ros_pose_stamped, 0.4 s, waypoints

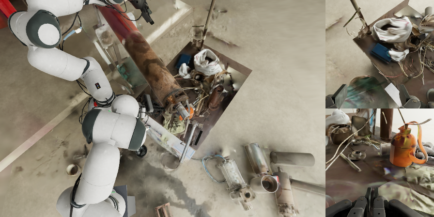R 355 244 27, 89 12 -45, 13 -99 -1, 9. L 339 662 405, 49 1 -87, 3 -100 0, 89. Camera 273 -294 1137, 6 44 -90, 99 -14 0
right_pose: {position: {x: 0.3550, y: 0.2443, z: 0.0269}, orientation: {x: -0.850, y: -0.053, z: -0.523, w: 0.036}}
right_gripper: {position: 0.0091}
left_pose: {position: {x: 0.3393, y: 0.6621, z: 0.4054}, orientation: {x: -0.967, y: -0.013, z: -0.255, w: 0.003}}
left_gripper: {position: 0.0885}

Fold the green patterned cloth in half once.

right_pose: {position: {x: 0.3525, y: 0.2407, z: 0.0305}, orientation: {x: -0.850, y: -0.056, z: -0.523, w: 0.036}}
right_gripper: {position: 0.0002}
left_gripper: {position: 0.0892}
